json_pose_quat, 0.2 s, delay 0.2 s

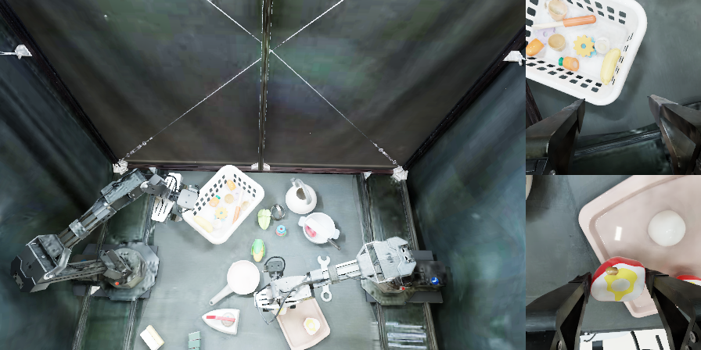R -113 -69 58, -8 -8 -99, 10 -99 7, 49. L 159 250 247, 1 -34 -94, -96 24 -9, 62. Camera -219 15 1247, 45 -2 -89, 1 -100 3
{"right": {"position": [-0.113, -0.069, 0.058], "rotation": [0.039, 0.997, 0.051, -0.042], "gripper": 0.049}, "left": {"position": [0.159, 0.250, 0.247], "rotation": [0.102, 0.599, -0.782, 0.139], "gripper": 0.062}}

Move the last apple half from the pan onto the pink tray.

{"right": {"position": [-0.138, -0.112, 0.050], "rotation": [0.044, 0.995, 0.081, -0.043], "gripper": 0.043}, "left": {"rotation": [0.102, 0.598, -0.783, 0.138]}}
